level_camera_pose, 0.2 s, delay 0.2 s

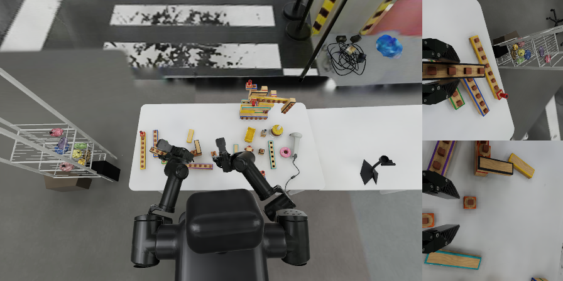R 43 1264 395, -12 89 44, 97 1 25, 49. L -304 1208 396, -65 71 27, 38 -1 93, 31. Camera 1337, -1 93 37, 100 1 0
R511816349488589544597501525049 L424802349435571527538499593031

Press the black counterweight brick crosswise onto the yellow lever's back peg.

R503820354488589544597500525049 L408805343431571513519499598000
